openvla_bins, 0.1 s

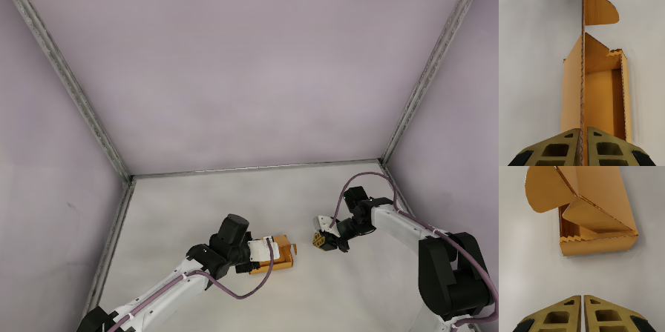R 214 247 828, -71 51 48, -7 -73 68, 0. L 32 249 772, 57 18 80, 16 93 -32, 1. Camera 884, -3 -68 -73

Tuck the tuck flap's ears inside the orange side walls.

128 128 128 128 128 128 0 128 128 128 128 128 128 0
